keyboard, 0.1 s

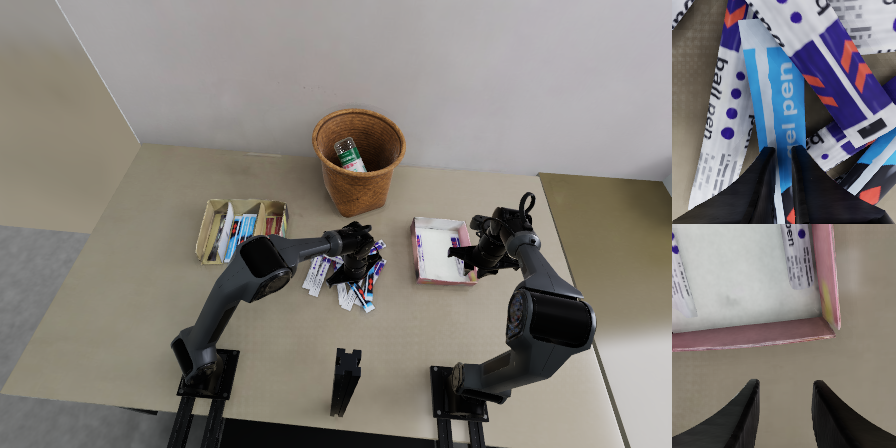R 371 798 396, 0 100 -1, 98 0 -21, 28. L 71 907 415, 0 100 -1, 86 0 50, 8. Camera 926, 2 83 56, 100 -3 0

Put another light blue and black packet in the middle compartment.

R> x1 L> r11 x8
